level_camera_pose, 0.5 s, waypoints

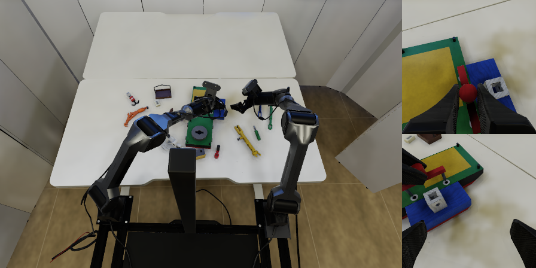R 200 882 697, -65 63 43, 59 6 81, 99. L 73 883 687, 23 71 67, 94 1 -34, 19. Camera 968, 2 87 50, 100 -2 0
R550721424435563543559506581099 L518721422523571567594501466019

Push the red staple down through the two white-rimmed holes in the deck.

R550721424435563543558506581100 L518722422524571567594500466006
